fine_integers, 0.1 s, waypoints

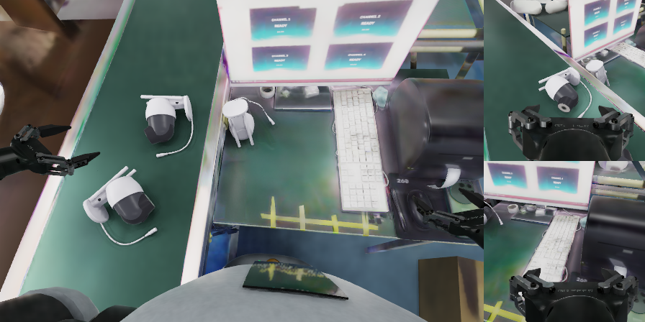R 295 -350 181, 78 19 -60, 24 -97 2, 102. L 320 435 320, 68 -40 -62, -55 -83 -7, 102. Camera 90 18 772, 40 13 -91, 10 -99 -10
29483,-34964,18102,-27004,-3453,-13625,10180,32019,43463,31978,25383,-8166,12683,10180

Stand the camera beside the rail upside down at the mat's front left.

29483,-34964,18102,-27004,-3453,-13625,10180,41762,32330,26311,19606,-20347,9865,10180
